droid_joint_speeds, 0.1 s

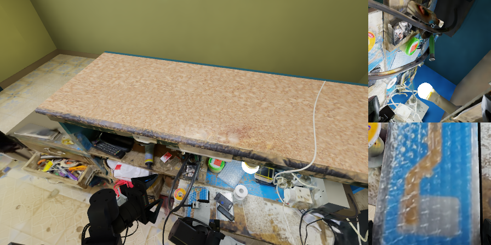R joints 48 92 40 -18 30 61, 265 -64 11, 56 -12 -82, -29 -95 -7, 96. L joints -11 81 43 9 40 -97, 360 52 165, 53 -76 -38, 57 -1 82, 92. Camera 128 22 733, 65 -18 -74, -27 -96 0

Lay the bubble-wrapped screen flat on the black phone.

[-0.01, -0.01, 0.02, 0.01, -0.02, 0.00, 0.09, 0.00, 0.00, 0.00, 0.00, 0.00, 0.00, 0.06]
